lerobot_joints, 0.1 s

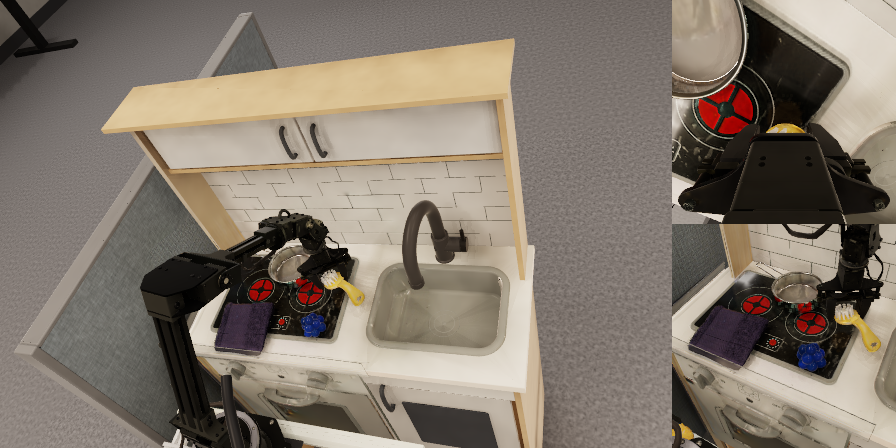R joints -8 24 10 1 58 -43, 356 -47 39, 0 1 -100, 54 -84 0, 42. Camera -181 -508 852, 58 42 -70, 29 -90 -31
{"j1.pos": -7.7, "j2.pos": 24.4, "j3.pos": 9.6, "j4.pos": 1.2, "j5.pos": 57.8, "j6.pos": -42.8, "grip.pos": 75}

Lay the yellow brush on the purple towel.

{"j1.pos": -3.0, "j2.pos": 17.0, "j3.pos": 13.8, "j4.pos": 0.7, "j5.pos": 59.2, "j6.pos": -38.9, "grip.pos": 63}
